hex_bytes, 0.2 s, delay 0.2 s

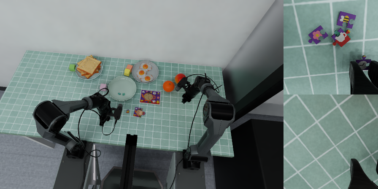R 286 941 472, -11 99 10, 66 0 75, 29. L -180 953 346, 0 100 0, -19 0 -98, 18. Camera 979, 2 89 46, 100 -2 0

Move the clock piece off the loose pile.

800800800800800800B307FE7FA804800800800D67
